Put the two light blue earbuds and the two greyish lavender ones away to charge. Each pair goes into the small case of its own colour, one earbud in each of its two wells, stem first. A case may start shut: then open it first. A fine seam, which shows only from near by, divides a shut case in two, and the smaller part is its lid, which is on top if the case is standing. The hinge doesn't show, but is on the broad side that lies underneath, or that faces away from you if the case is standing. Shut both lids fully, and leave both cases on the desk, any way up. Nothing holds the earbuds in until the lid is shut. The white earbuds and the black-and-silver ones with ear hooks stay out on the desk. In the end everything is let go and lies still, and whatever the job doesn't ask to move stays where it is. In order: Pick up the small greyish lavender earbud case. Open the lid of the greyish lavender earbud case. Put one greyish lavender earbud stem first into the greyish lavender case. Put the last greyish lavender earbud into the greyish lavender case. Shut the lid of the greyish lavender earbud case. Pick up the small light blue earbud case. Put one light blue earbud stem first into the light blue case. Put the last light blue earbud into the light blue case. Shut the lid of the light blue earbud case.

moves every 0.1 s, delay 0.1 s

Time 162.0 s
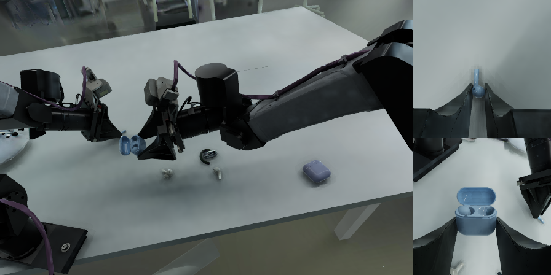C544 R454581331402505481480475595046 L427603369559558556569500428014

L499502499499500500505
L500502499
L500492499503500500500
L499481500508500500500
L507470497503497497500
L516459500498496493500
L529452501485491488500
L538446504474487485500
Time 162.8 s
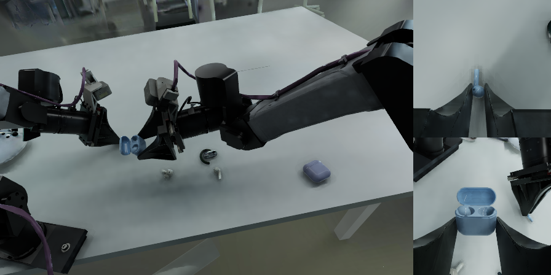C544 R454581331402505481480475595046 L431601360559566547571485432014

L541439499467481487500
L542435493464478489500
L539432485464475493500
L537431481465473497500
